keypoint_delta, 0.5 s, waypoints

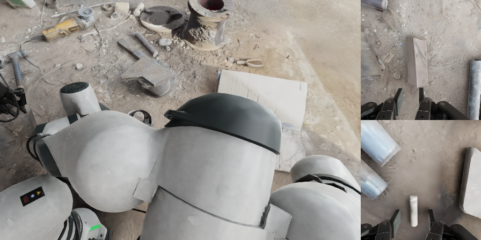R -263 736 219, -2 96 -28, 100 0 -9, 47. L -566 624 374, 0 100 0, 85 0 52, 29. Camera 759, 3 87 49, 100 -4 0

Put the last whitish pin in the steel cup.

R500501501505501500496501500 L500500500496500497504500502
